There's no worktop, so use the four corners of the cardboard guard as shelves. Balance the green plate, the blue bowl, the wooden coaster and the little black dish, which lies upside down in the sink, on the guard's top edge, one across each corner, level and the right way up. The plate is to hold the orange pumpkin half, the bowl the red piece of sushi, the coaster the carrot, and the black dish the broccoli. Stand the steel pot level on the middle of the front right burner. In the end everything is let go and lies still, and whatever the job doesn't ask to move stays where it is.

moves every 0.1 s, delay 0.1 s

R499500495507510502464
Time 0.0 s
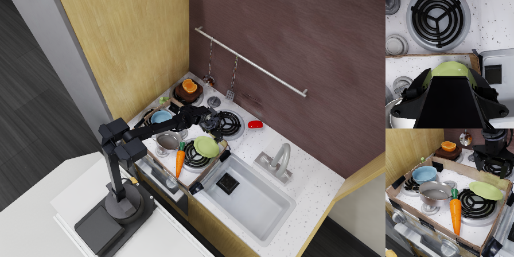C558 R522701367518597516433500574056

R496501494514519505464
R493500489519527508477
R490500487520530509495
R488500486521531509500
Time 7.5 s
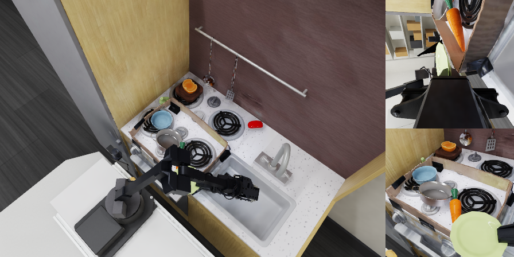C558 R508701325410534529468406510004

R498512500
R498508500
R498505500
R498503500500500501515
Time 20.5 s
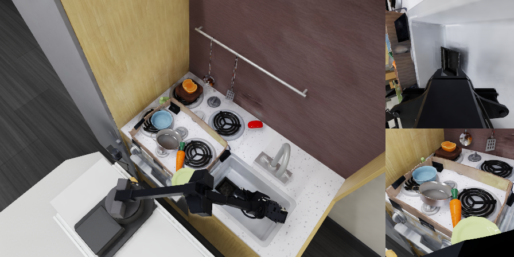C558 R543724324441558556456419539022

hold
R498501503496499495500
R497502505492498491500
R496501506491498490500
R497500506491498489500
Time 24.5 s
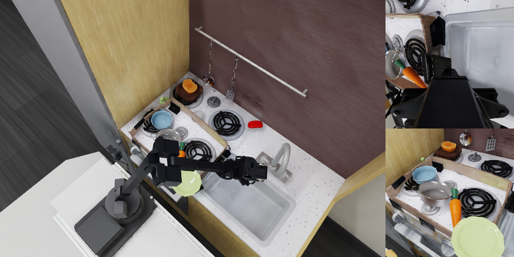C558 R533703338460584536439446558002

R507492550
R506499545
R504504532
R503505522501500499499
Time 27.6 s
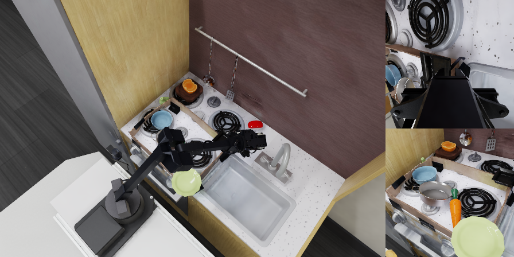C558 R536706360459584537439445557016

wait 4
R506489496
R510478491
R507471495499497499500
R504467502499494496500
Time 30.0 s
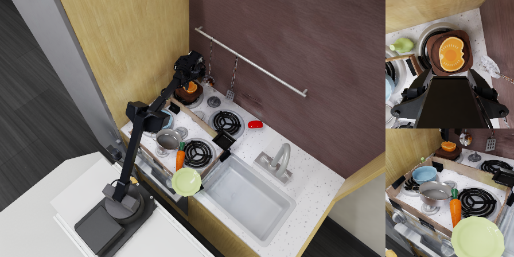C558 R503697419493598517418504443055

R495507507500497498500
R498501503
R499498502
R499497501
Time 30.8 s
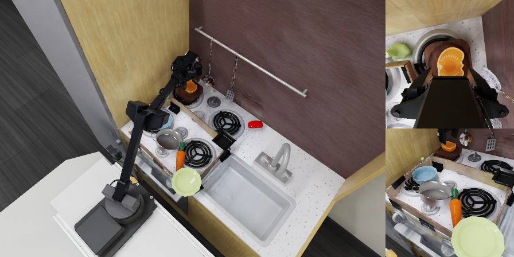C558 R502700422495598518420507440055

hold
hold
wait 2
R497510502502500500500
R496520503503500501500
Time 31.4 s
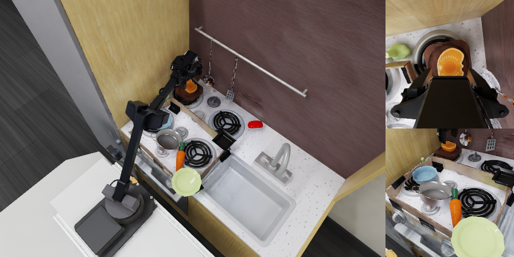C558 R502700423496598519420508440055

R495522502502500501500
R497518502502500500500
R497515502502500500500
R498514502502500500500
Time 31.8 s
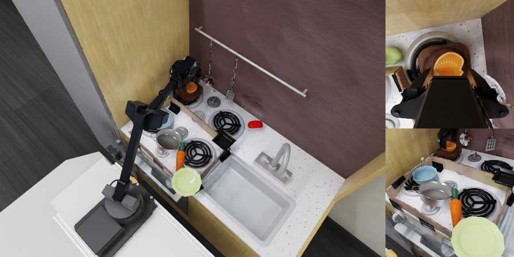C558 R502706424498597523421512440055

R498509500
R497505500
R498503499500501501492
R498502500500501501492
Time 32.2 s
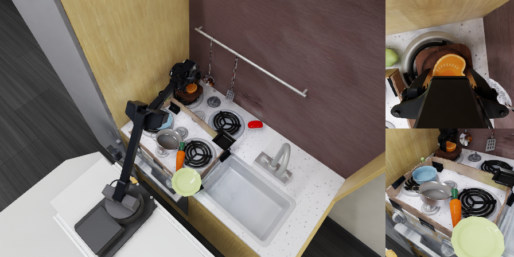C558 R502708425499597524421514440054

R499502499500500501484
R499502499500500501484
R498502500500501501484
R499501499500500501492
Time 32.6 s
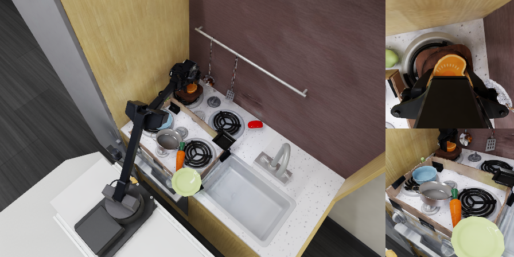C558 R501709425498597524421514440047

R500500500500500501492
R500501499499500500492
hold
hold
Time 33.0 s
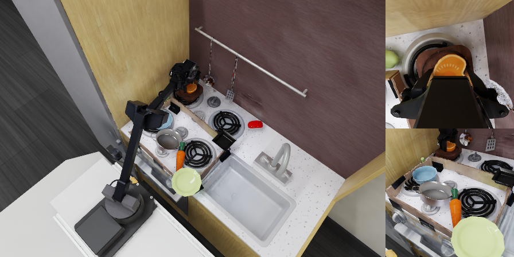C558 R501709425498597525421513440047

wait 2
R501485499500501500490
R501470498
R503463486500504499490
R507461476501509499490
R507465461501512499490
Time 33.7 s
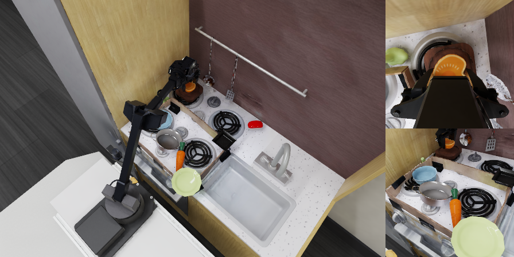C558 R499702422496597522420510442047

R506476450500514499490
R506482443500516499490
R505484442500516499490
R504488442499516499490
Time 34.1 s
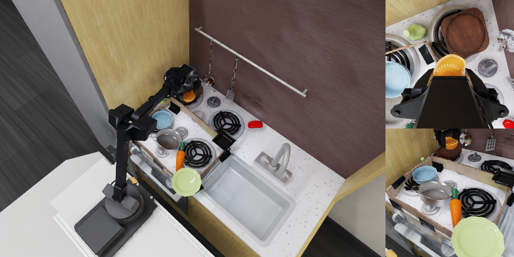C558 R500696402499598520410508457047

R503490442499516499490
R503491442500516499490
R503492441500516499490
R504493441499516499490
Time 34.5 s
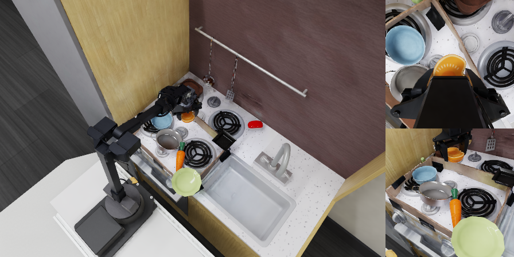C558 R500695382501599516404506473047

R504494441499517499490
R503496441499516500490
R502497441498515500490
R501497441498516500490
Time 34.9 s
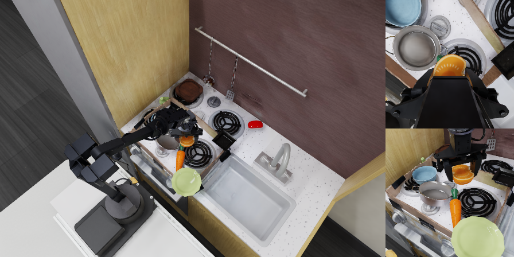C558 R500694359503599513400504494047

R501497441498515500490
R501500447498514499490
R502503453499513499490
R502504466500509499490
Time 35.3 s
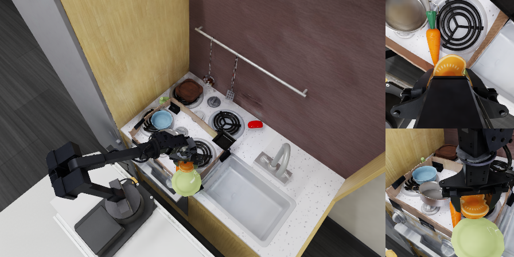C558 R500695336504600508401503514047

R503504477501507498490
R502502488500504498490
R502499495
R502497499
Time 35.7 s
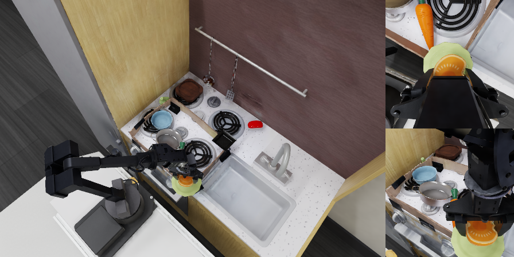C558 R501697327504600507402503521047

R502497500
R502497500
R502498500
R502498500
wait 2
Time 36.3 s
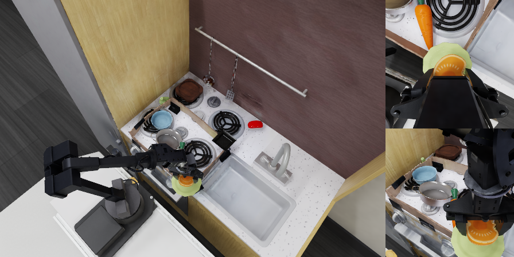C558 R501697327505600507402504521047

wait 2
R499507503501500501490
R498515505501500502490
R497516503
R496515502499498503490
R497511501
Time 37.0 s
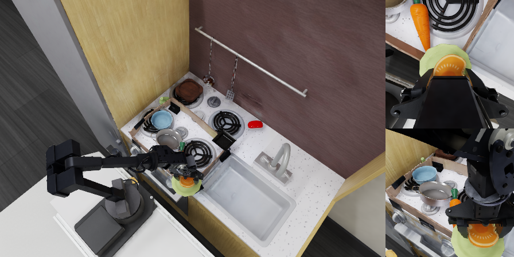C558 R502700328507599508402505522047

R498510501
R498508501
R498506501
R497504501500499502514
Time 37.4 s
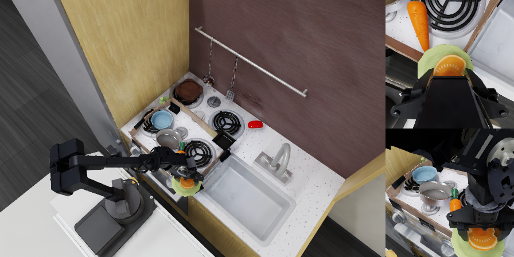C558 R502703328507600507403505522047

R498503501500500502511
R498503501500500501508
R498503501
R498503501
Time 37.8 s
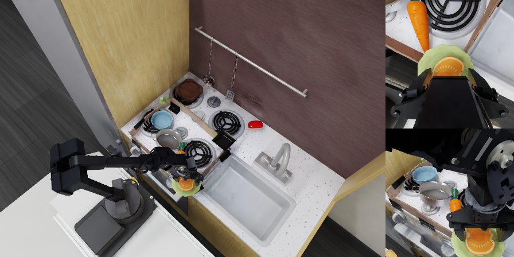C558 R501703328507599507403505522056

R498502501
hold
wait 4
R501486499
R502472497500501499500
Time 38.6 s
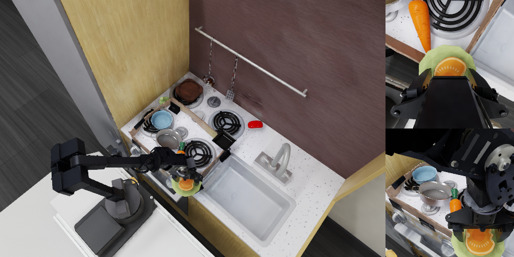C558 R501704328506600507402504521056

R500469505500501499500
R500469514500501499500
R493482533499499503492
R490490549499498505492
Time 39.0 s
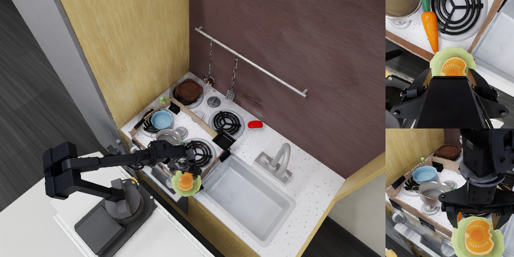C558 R499694332502600508403500525055

R486495558499496507484
R484499559499496509484
R485499559499497509484
R485500558498497509486
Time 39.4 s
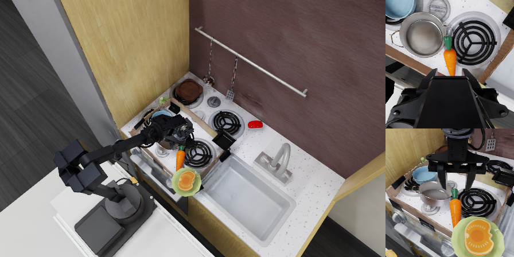C558 R494692353493599507403491523035

R485503558498497508491
R485506558499498508500
R488514549500498506500
R491521540500499504500
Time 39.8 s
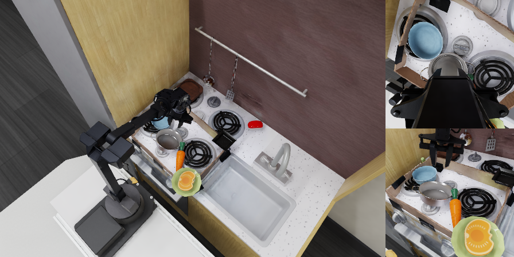C558 R489694375481598506404480522024

R495521526
R497518516500500501500
R500508507
R501501504
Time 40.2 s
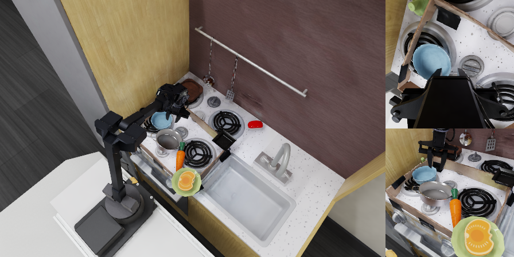C558 R486702384477597504405477521024

R501498502
R501497502
R501498502
R502498502
R501498502
R501499501
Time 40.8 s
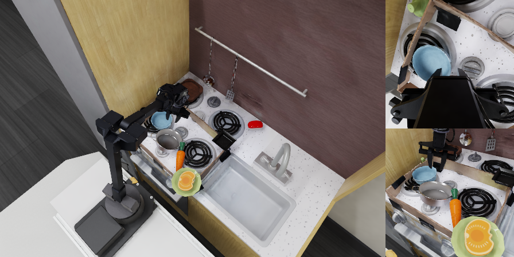C558 R487702384477597505405477521024

R501499500
hold
R498508499500499500500
R494517498499498501500
R493520497498498501500
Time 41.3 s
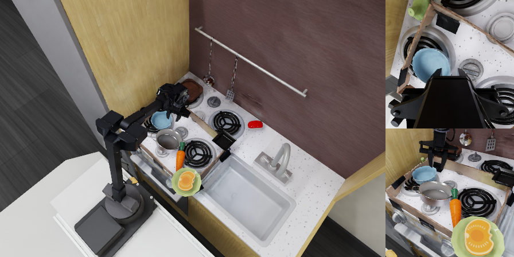C558 R487703386479597507405478521024

R493519497498498501500
R495516497
R496514498
R496509497
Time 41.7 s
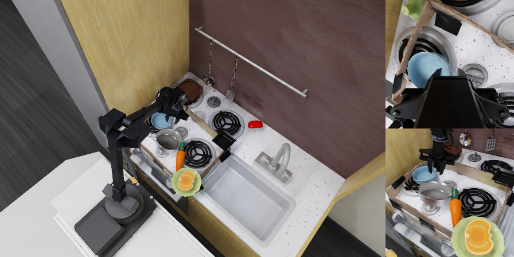C558 R486708386478597507405477521024

R497505497
R498503497499499501492
R498502498499499501492
R499502497499499500487
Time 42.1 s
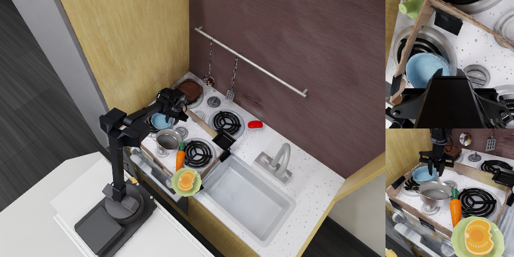C558 R485710386478597506405477521019

R499503497498499500489
R499502498499499500492
R499501499499499500495
R499501499499499500495
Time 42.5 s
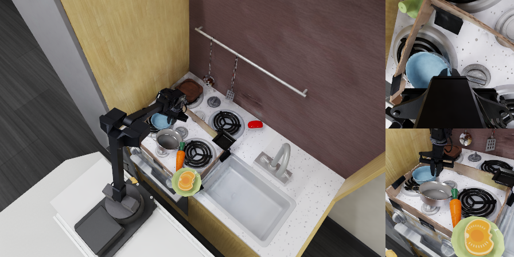C558 R485710386478597506405477521006

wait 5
R500486502501501500496
R500472504
R494463500500499499496
R490458498502498498496
R473468488503490498496
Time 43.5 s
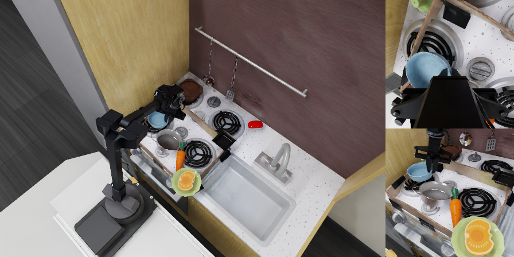C558 R482703384475597502405475520006

R460480479503485499496
R457491477502484499496
R460496480502486499496
R472501486502491500496
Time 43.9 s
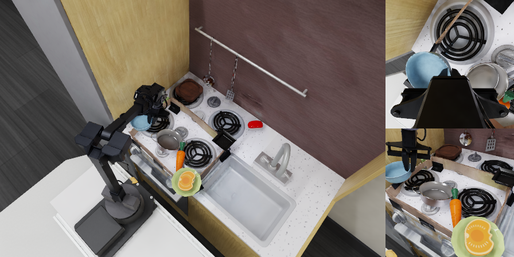C558 R467697377475597498403475503006

R483504492502495500496
R493502497
R498499500
R501497502
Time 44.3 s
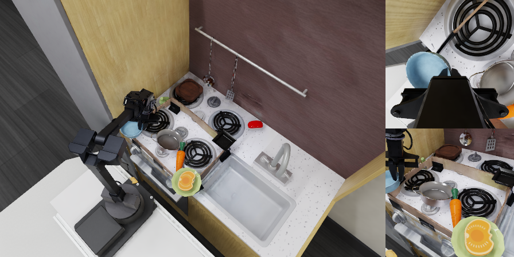C558 R461700373475597496403475496006

R501496502
R501496502
R502496501
R501497501
R501498501
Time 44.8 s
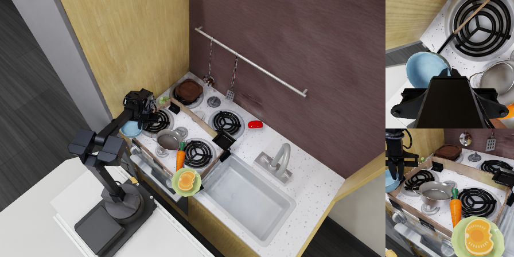C558 R461699374476597497403475495006

hold
hold
R500507500
R500515499
R499516498
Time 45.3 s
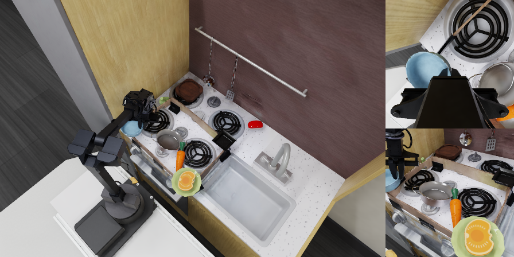C558 R461699374476597499403476495006

R499513497
R500510498
R499507499
R499504500499500500517
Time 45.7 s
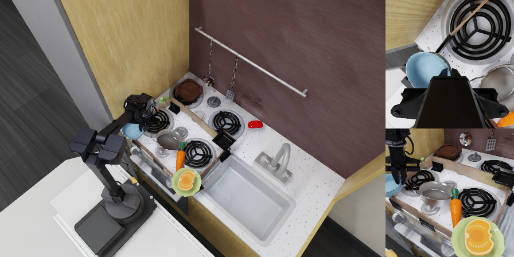C558 R461703374477597500403477495006

R499504499499500500517
R499503499499500501512
R499503499
R499503499
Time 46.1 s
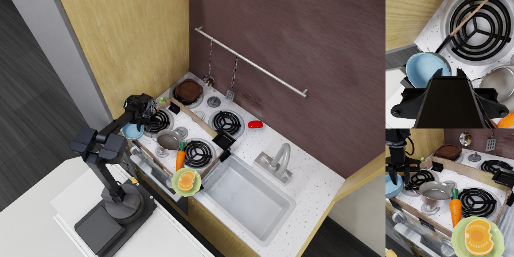C558 R462704374477597500403477495021

R500503498
R499502499
hold
hold
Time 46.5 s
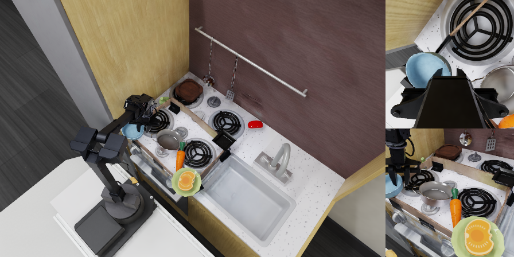C558 R461704374477597499403477495021

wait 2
R505486501
R511471502501500499500
R514468515505495496500
R517468529510489494500
R519480543513481491512
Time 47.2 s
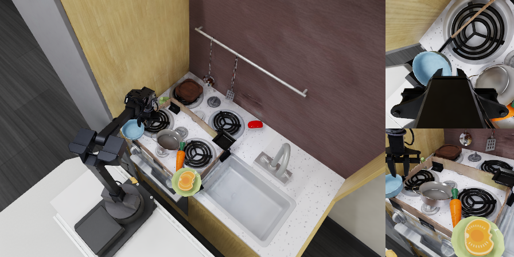C558 R463696377477597501403478489021

R522489554517477490512
R522500558517477491507
R523503558517477491500
R519515547513482493500
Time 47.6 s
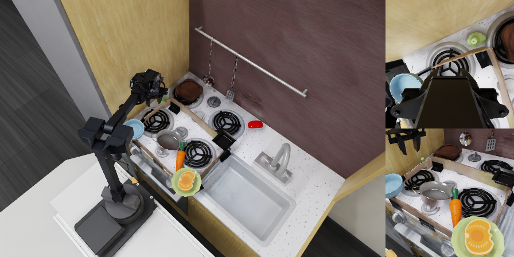C558 R470692394486598515410493458032

R516525536509487494500
R508526520504493497500
R504522510
R503511504
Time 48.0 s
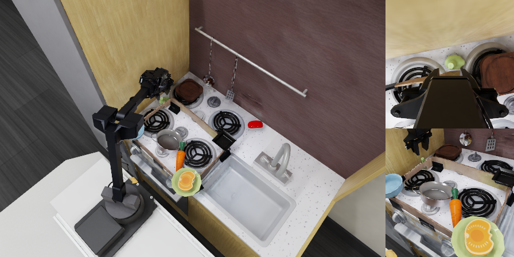C558 R475701409490596525421508439032

R502503501
R502499501
R502497501
R502498501
R502497502
R502498501
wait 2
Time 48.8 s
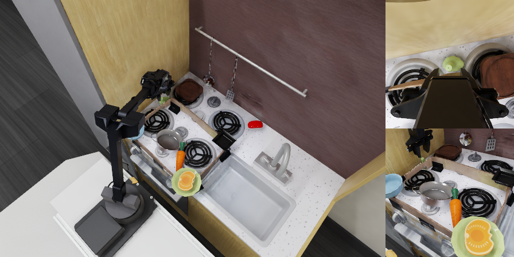C558 R476703410491596525421508439032

hold
hold
R496508502500498500500
R492517505
R494521504
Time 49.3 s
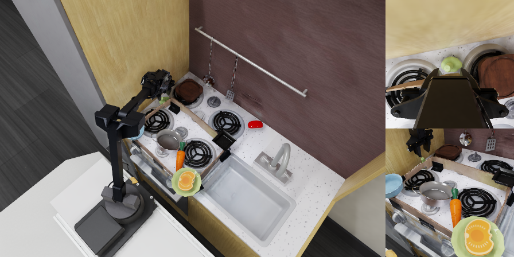C558 R476704411491596527421510439032

R497520502
R497516502
R496514502
R497510500
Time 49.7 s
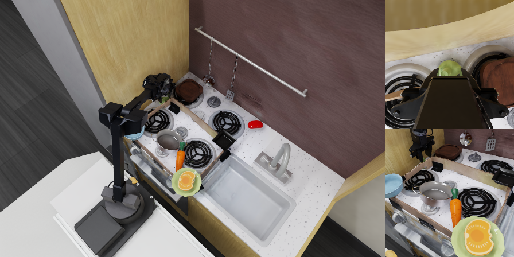C558 R476710413491596528421510440032

R497505499
R497503499500499501494
R498503499499499501494
R498503498499500500488
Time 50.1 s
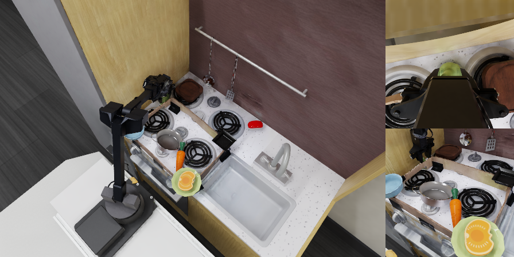C558 R476711413490596528421510439029

R498502499499500500488
R499502499499500500488
R499502499499499500490
R499501500500500500492
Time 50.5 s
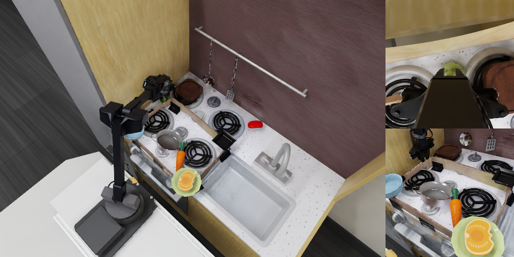C558 R476711413490596528421510439015

R499501500500500500492
R499501500500500500495
R500501499500500500495
R499501500500499500504
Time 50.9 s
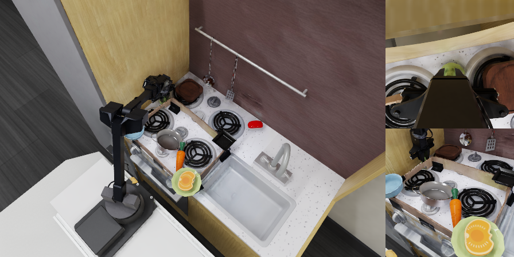C558 R476711413490596528421510439015

hold
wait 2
R501486501500501500490
R502471502
R504464501501501499490
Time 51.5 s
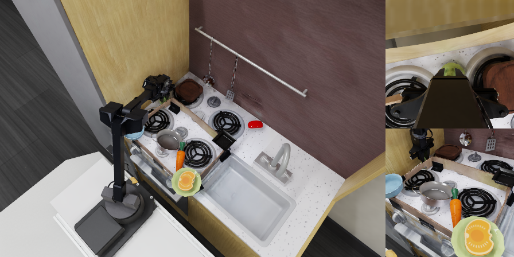C558 R475711412489596526421508439015

R508462501503502498490
R516461491503507499490
R525463482501512499490
R536471473502517499490
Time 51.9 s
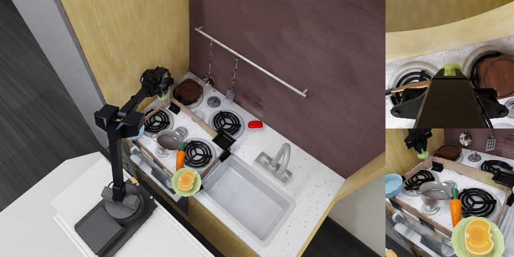C558 R475701411490596526420507440015

R545479467503522499490
R548487462502523499490
R548489462502523499490
R547490462502524499490
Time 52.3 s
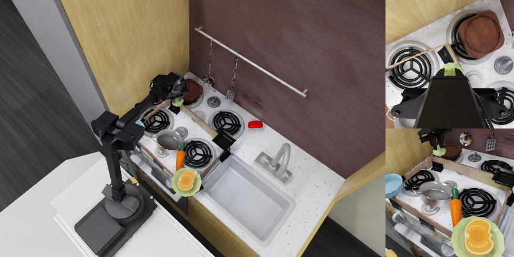C558 R492694398498596528406508466015

R547492461501524498490
R548493461501523498490
R547494460501523499490
R547495461501524499490
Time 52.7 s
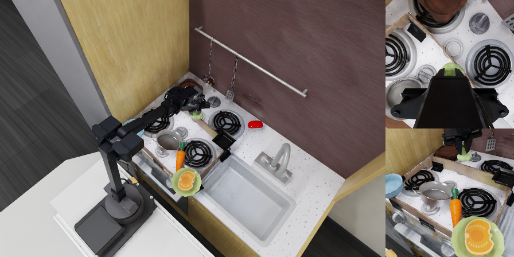C558 R509693384506596527400508495015

R547495461501523498490
R543496465501520498490
R539496469501518499490
R529497477501512499490
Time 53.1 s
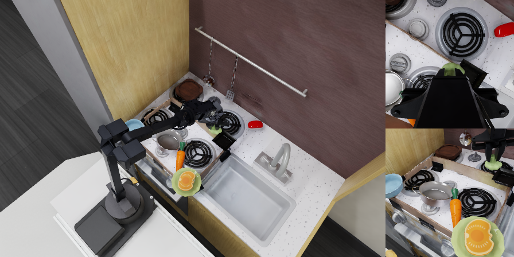C558 R524693370513596524403508523015

R522499483500508499490
R512498491500505498490
R507496496501503498490
R504495499
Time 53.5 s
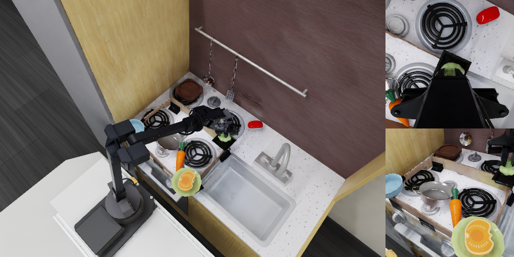C558 R530694365516596522405508531015

R503496499
R503496499
R504495498
R503496499
R502497499
